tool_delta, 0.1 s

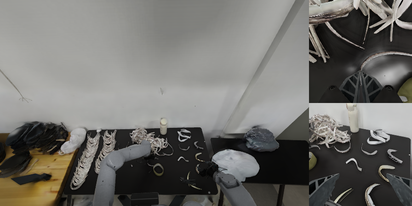R 330 1090 435, -35 60 72, 91 2 42, 78. L -85 1258 543, 3 100 7, 95 -1 -30, 1. Camera 1277, -1 71 71, 100 2 0

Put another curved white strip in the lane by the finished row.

L495480464500501500499
